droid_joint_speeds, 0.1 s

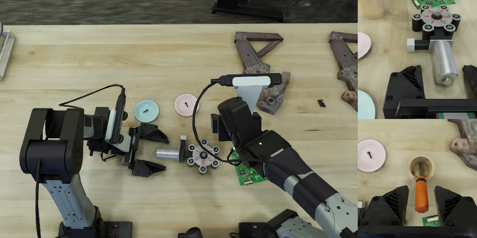R joints 31 71 44 -26 19 22, 316 -131 93, 65 1 -76, 4 -100 2, 43. L joints -1 114 43 -33 72 105, 231 66 17, -9 -95 -31, -100 9 -1, 69. Camera -14 7 893, 38 1 -93, 1 -100 -1

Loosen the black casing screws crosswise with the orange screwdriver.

[-0.02, -0.04, -0.05, 0.06, -0.03, -0.02, 0.55, 0.00, 0.00, 0.00, 0.00, 0.00, -0.01, 0.27]
